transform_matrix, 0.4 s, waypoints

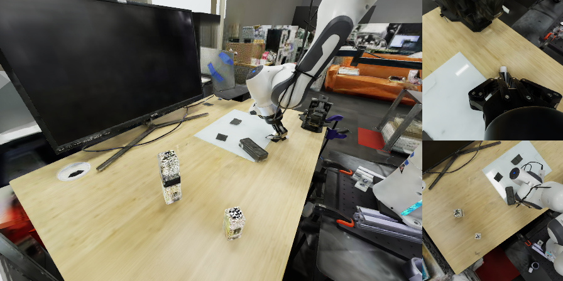R 392 -155 16, -42 -39 -82, -68 74 0, 18. Camera 316 594 424, 44 -71 -56, -83 -55 5
matrix: -0.604 -0.676 -0.422 0.392 -0.554 0.737 -0.388 -0.155 0.573 -0.001 -0.819 0.016; gripper: 0.018

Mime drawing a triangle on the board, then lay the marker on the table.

matrix: -0.570 -0.721 -0.395 0.449 -0.591 0.693 -0.413 -0.223 0.571 -0.002 -0.821 0.044; gripper: 0.000
